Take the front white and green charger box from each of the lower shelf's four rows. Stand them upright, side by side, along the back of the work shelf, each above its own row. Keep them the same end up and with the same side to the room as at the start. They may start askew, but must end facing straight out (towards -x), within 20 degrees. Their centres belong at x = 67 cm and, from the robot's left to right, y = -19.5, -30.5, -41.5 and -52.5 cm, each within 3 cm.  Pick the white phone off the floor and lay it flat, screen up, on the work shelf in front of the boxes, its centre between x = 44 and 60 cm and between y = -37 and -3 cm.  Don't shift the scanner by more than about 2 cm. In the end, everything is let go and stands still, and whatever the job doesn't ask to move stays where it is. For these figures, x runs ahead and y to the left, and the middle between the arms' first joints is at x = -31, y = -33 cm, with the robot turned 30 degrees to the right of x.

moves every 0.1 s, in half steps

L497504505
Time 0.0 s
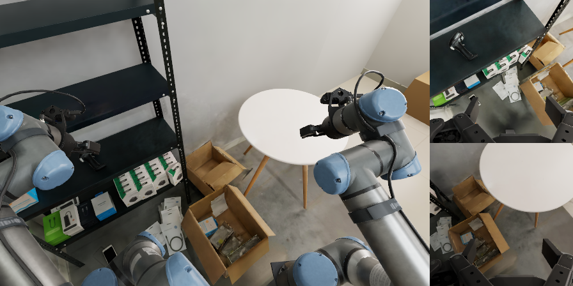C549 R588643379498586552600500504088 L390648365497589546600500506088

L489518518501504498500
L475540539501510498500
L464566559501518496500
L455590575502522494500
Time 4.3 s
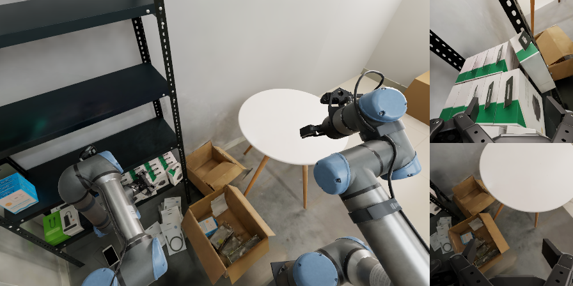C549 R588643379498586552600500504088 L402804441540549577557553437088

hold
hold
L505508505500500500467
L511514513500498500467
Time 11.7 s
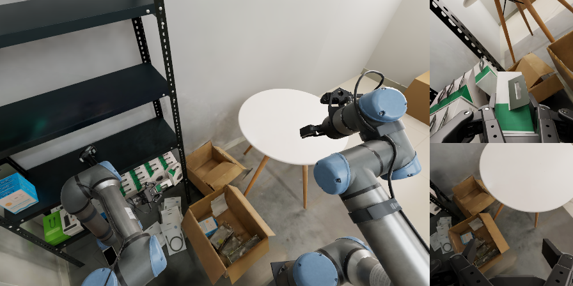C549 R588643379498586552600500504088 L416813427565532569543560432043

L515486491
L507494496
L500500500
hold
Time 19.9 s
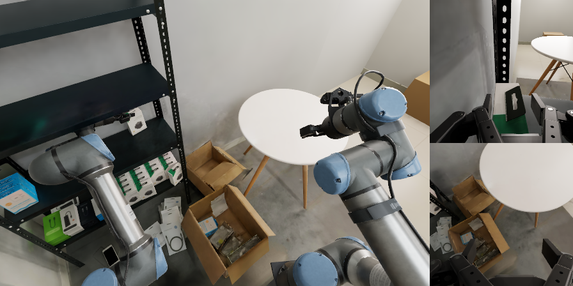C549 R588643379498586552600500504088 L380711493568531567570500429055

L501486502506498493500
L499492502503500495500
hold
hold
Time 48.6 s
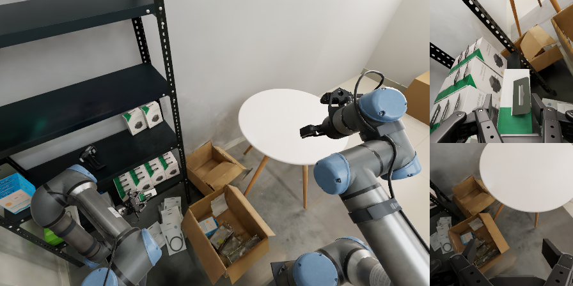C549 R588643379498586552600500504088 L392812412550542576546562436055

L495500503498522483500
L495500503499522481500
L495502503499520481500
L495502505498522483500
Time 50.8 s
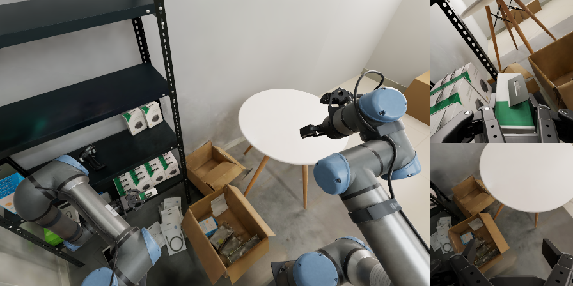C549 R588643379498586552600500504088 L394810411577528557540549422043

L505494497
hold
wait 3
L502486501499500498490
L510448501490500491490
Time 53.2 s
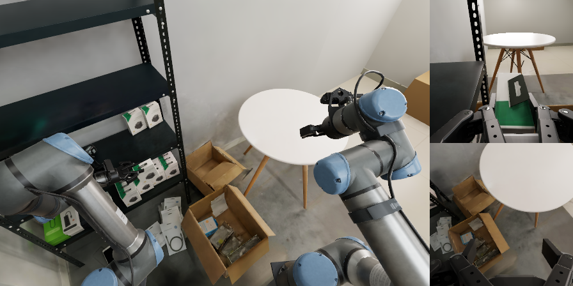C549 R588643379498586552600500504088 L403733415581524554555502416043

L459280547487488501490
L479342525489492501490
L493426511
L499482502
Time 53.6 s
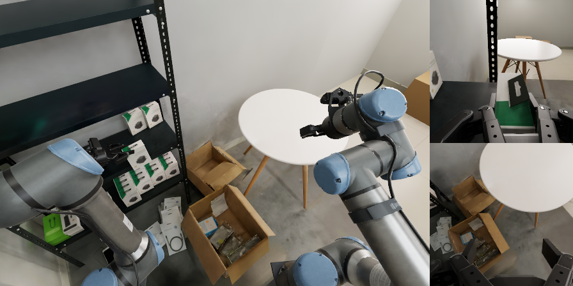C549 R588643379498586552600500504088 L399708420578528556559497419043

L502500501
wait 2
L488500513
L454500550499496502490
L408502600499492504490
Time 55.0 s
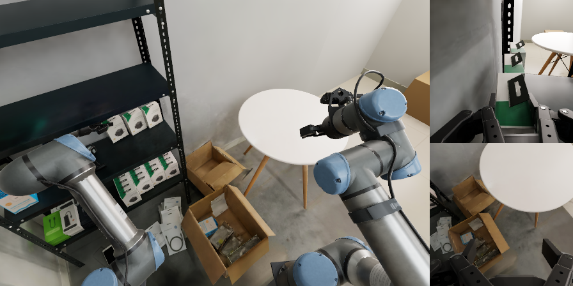C549 R588643379498586552600500504088 L354713474567531568571501430043

L496504507
hold
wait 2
L502504507
L503508513498498499490
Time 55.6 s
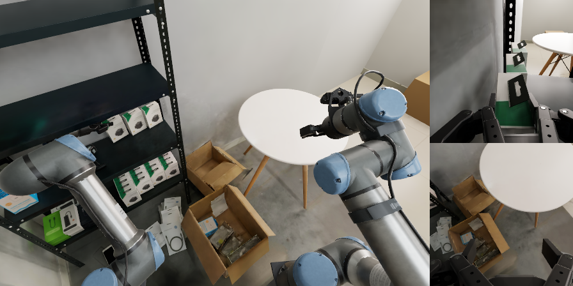C549 R588643379498586552600500504088 L354713475567531568571501430043

L506510518
L506510516496500501490
L504510509
L501508504
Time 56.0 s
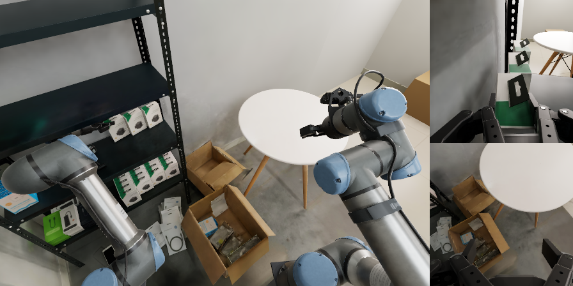C549 R588643379498586552600500504088 L354714477566533567571500430043

L500510500
L500508500
L500506500500500500514
L500504500500500500513
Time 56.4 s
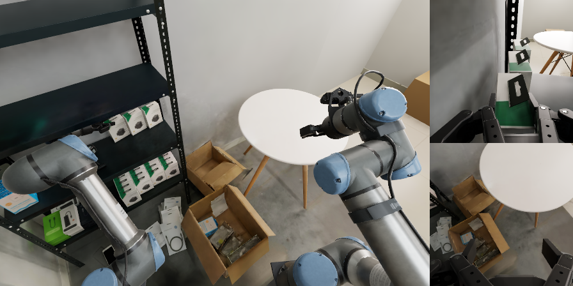C549 R588643379498586552600500504088 L354715477566533567571500430043

L500504500500500500513
L500504500500500500506
hold
hold
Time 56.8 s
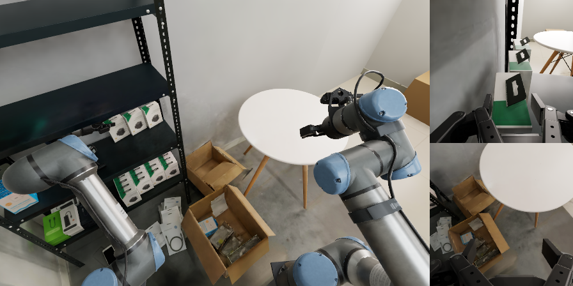C549 R588643379498586552600500504088 L354716477566532567571500430055

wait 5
L501494502503500497500
L503486503505500495500
L503480503508500492500
L501480502508500494500
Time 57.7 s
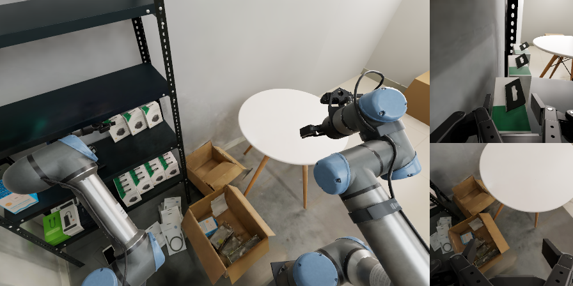C549 R588643379498586552600500504088 L355714478567529568571500430055

L501480502506498491500
L501482502506498493500
L501482502506500491500
L501482504508500494500
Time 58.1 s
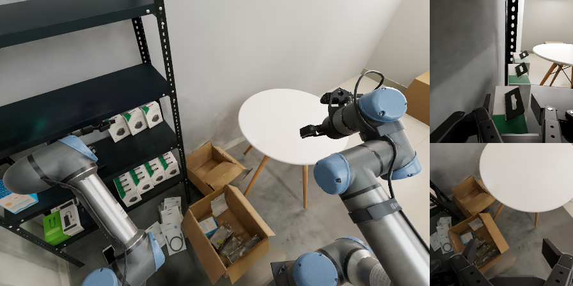C549 R588643379498586552600500504088 L356710478568522570571499430055

L499488504505500495500
L498492501
hold
hold
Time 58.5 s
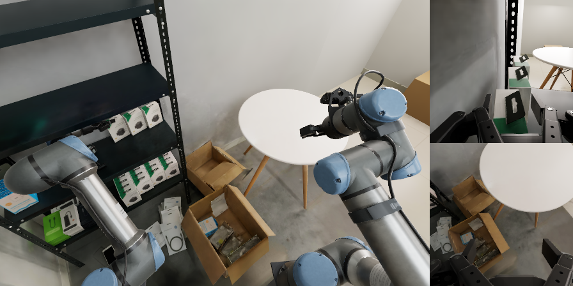C549 R588643379498586552600500504088 L356710479569520570571500430055

hold
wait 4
L502496494
L506492477504500507500
L517488451509500513500
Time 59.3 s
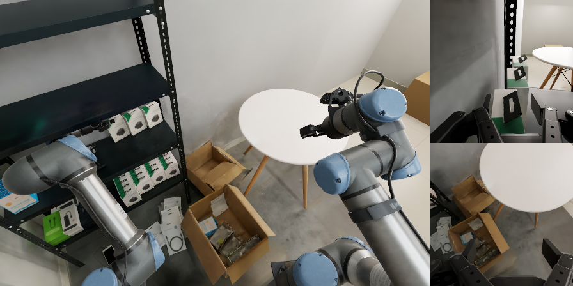C549 R588643379498586552600500504088 L356709476568520570572502430055

L527486422513500520500
L538484402515502522500
L548484387516502525500
L561486379518502527500
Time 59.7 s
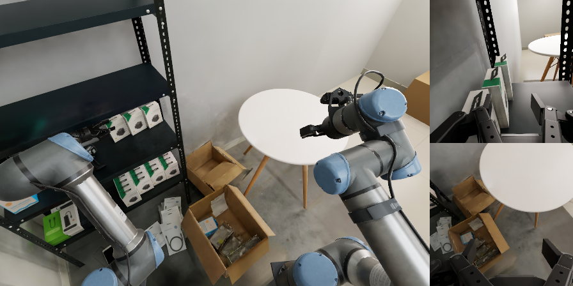C549 R588643379498586552600500504088 L363706459566523572569519430055

L568492375518502527500
L570496382516504525500
L565500395515504522500
L554502419510502517500
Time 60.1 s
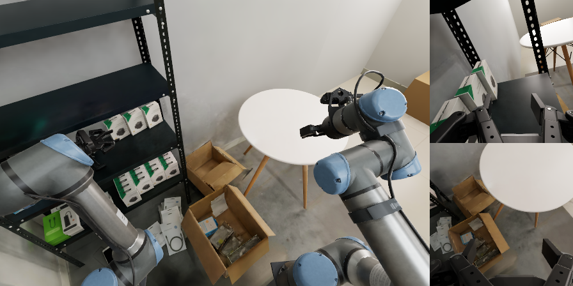C549 R588643379498586552600500504088 L375705438563525573564536432055

L535504447507500512500
L516504477
L504502493
hold
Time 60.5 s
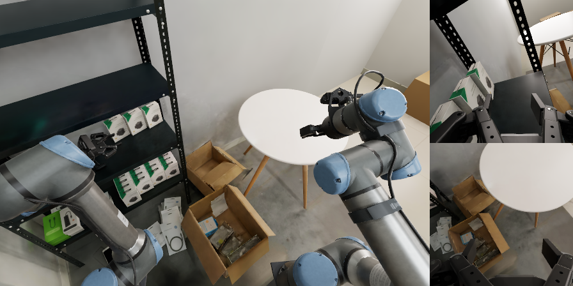C549 R588643379498586552600500504088 L378705433562526574562540433055

hold
hold
hold
L503536488
L515620458
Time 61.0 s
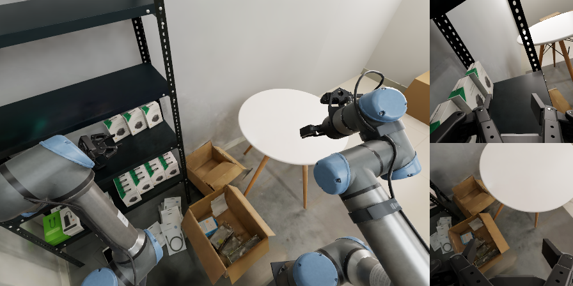C549 R588643379498586552600500504088 L379709432562526574562540433055

L540716411
L576766369
L560674404
L576642400
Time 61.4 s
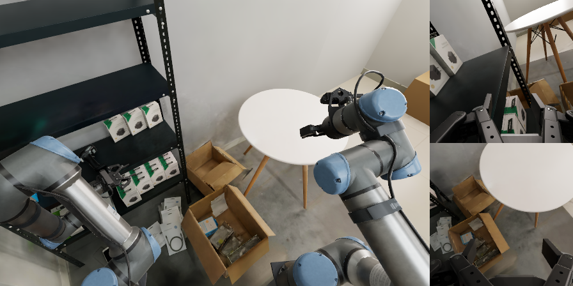C549 R588643379498586552600500504088 L389745415562526574562540433055

L582610402
L591610398
L543546453
L511512488
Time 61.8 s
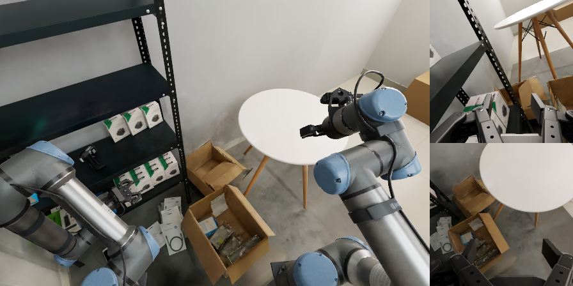C549 R588643379498586552600500504088 L401760400562526574562540433055

hold
hold
hold
L481518508497500503500
L432566523495498513500
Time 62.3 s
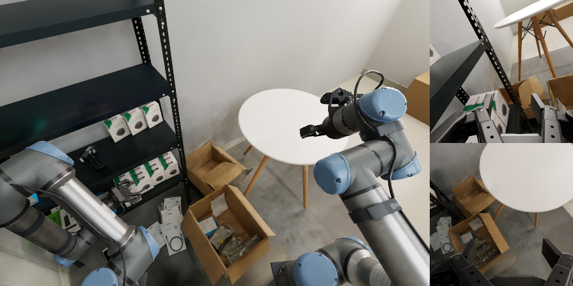C549 R588643379498586552600500504088 L399762401562528573562541433055

L369628542493492527500
L322680548490486537500
L314696540490482539500
L336678527491482535500
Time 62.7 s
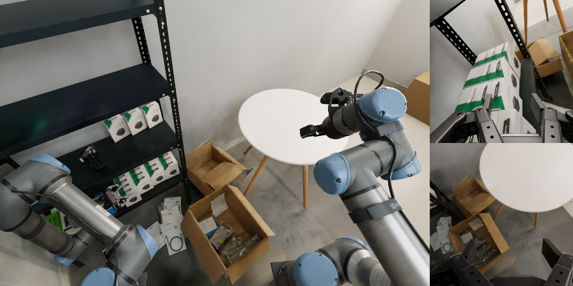C549 R588643379498586552600500504088 L369792409548544576557550435055

L391624513494486523500
L449560505497494512500
L487516501
hold
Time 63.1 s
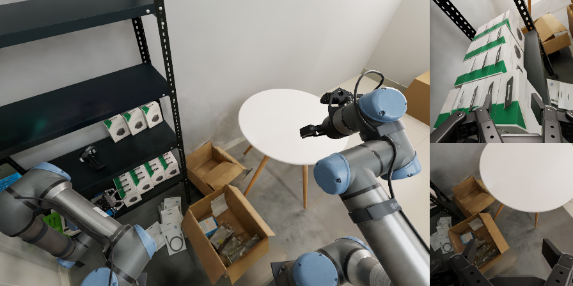C549 R588643379498586552600500504088 L359804410541549577556553436055

hold
hold
L502510507
L505518512
L510528515
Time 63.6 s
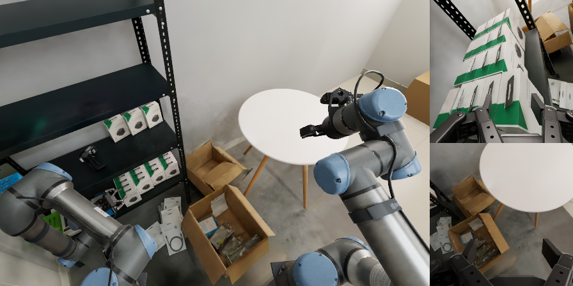C549 R588643379498586552600500504088 L359805411541549577556553437055

L513528514
L513530514
L513530514
L510524509
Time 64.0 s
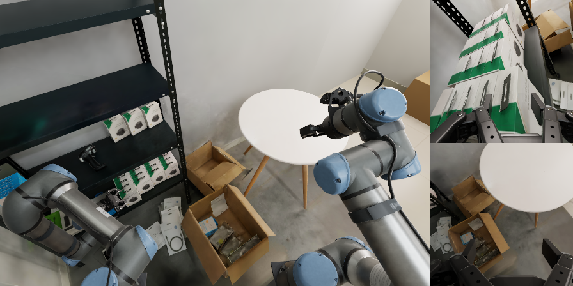C549 R588643379498586552600500504088 L361810414541549577556553437055

L507516504
L504512499
L504512499
L505508495
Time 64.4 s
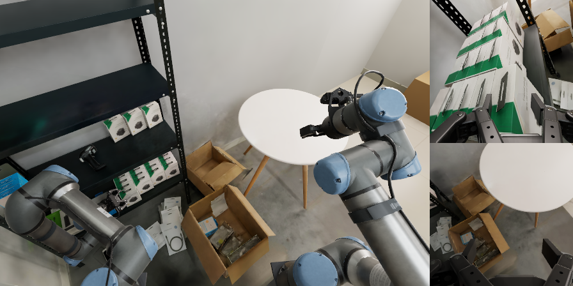C549 R588643379498586552600500504088 L361812414541549577556554437055

L508506494
L512504487
L513504483
L516504477
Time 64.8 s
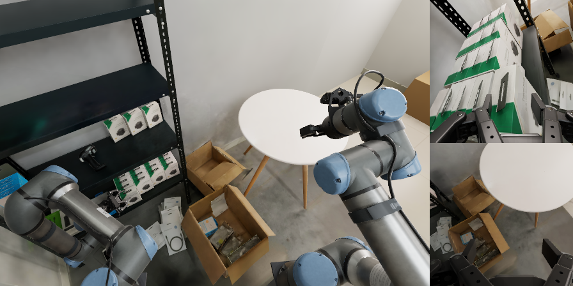C549 R588643379498586552600500504088 L362811413541548577556554437055

L516506477
L517506475
L517506475
L513508481
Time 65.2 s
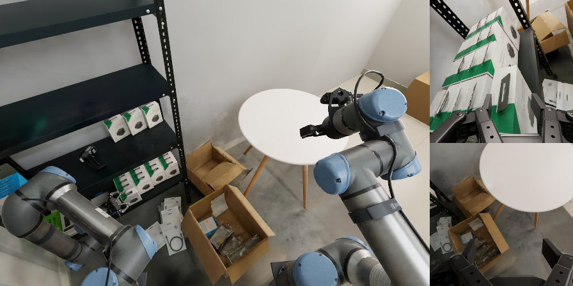C549 R588643379498586552600500504088 L364811409541548578556554437055

L513508483
L513508483
L513508481
L513510483
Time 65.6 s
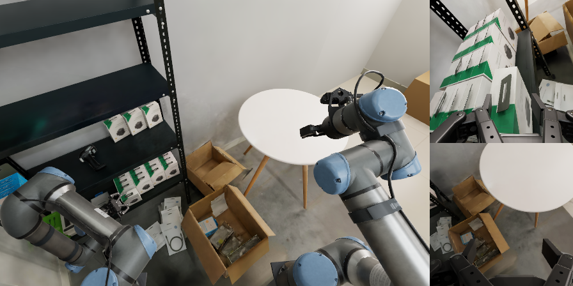C549 R588643379498586552600500504088 L366811407541548578556554437055

L510510484
L512510485
L510510486
L510510486
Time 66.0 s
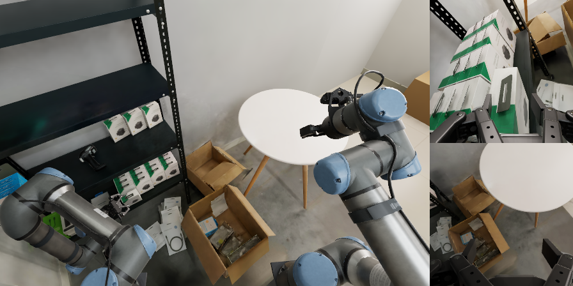C549 R588643379498586552600500504088 L367811405541548578556554437055

L510510486
L510510486
L509510488
L509510488
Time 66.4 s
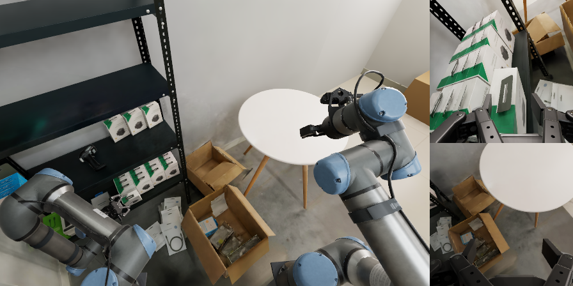C549 R588643379498586552600500504088 L368811404541548578556554437055

L509510488
L509510490
L509510490
L509510490
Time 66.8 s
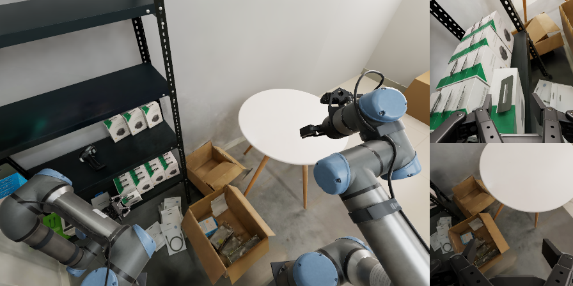C549 R588643379498586552600500504088 L368811403541548578556554437055

L509510490
L506506491503498503500
L506504491510498509500
L506500491517498515500
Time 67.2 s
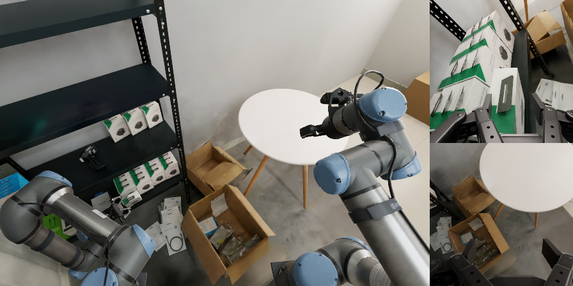C549 R588643379498586552600500504088 L369811402538547580554559440055

L506496493519500515500
L505496495512500509500
L505500497
hold
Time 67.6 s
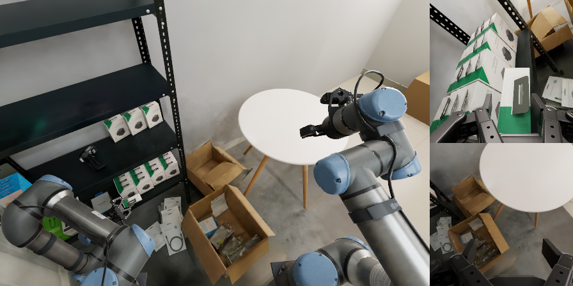C549 R588643379498586552600500504088 L369811401536543583550566444055

hold
hold
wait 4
L499506502500508492500
L497510505498516485500
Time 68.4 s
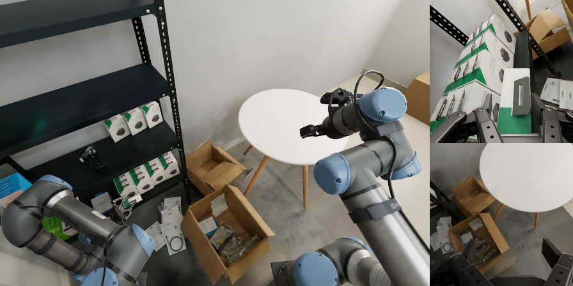C549 R588643379498586552600500504088 L370812401539542582551564442055

L490512508499522479500
L487510509499522481500
L488512507501522480500
L488510507501522482500
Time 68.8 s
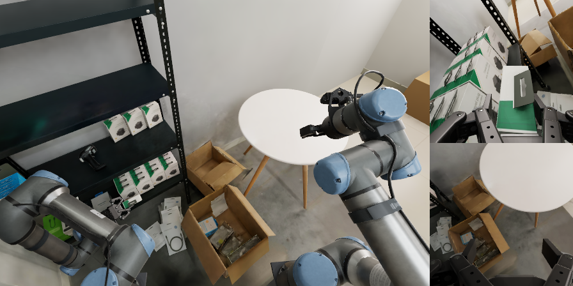C549 R588643379498586552600500504088 L369815402556537574551556434055

L490512508501522480500
L489510510501522482500
L492506506501516488500
L492504506501514490500
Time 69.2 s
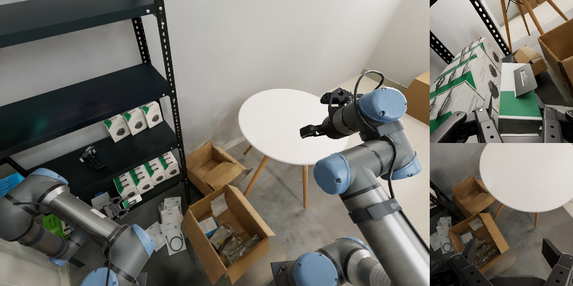C549 R588643379498586552600500504088 L368817403568530567548551429055

L493506504499514487500
L492508508499514487500
L498506501500508492460
L499502502501502498460
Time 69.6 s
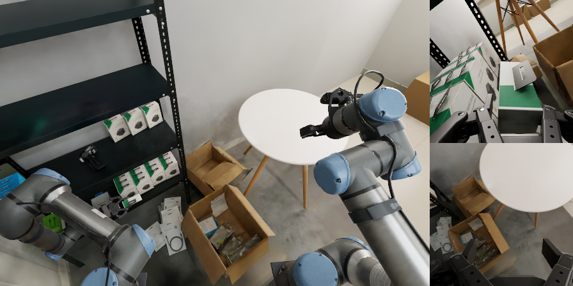C549 R588643379498586552600500504088 L367818404574525562546548425048

L498500499500500500460
L498500501500500500460
L498500499500500500460
L498500499500500500460
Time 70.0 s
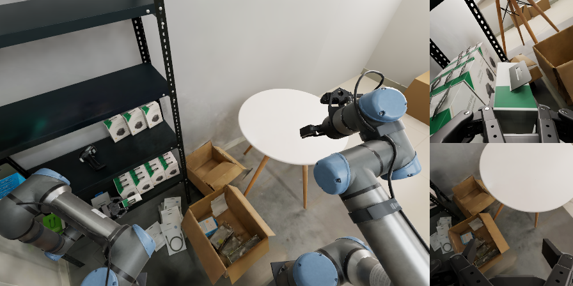C549 R588643379498586552600500504088 L367818404574525562546548425043

hold
hold
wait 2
L502492492
L507484487
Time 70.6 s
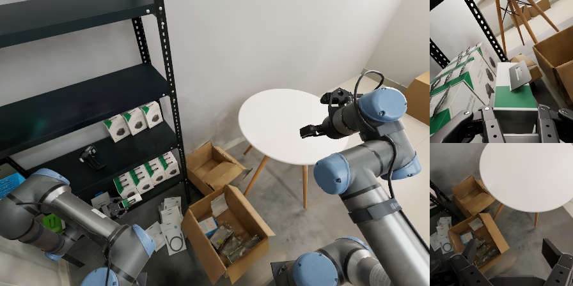C549 R588643379498586552600500504088 L367817403574525562546547425043

L511476482
L508474484
L503482488
L501492496
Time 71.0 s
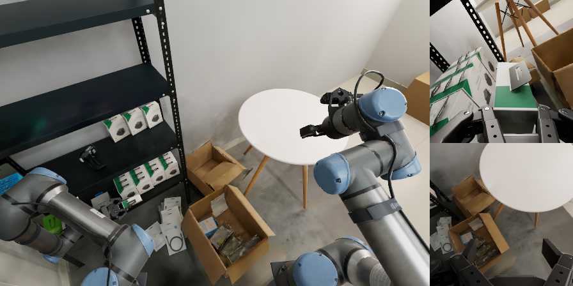C549 R588643379498586552600500504088 L369814400574525562546547425043

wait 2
L501486502
L509454504
L525410507
L544368507
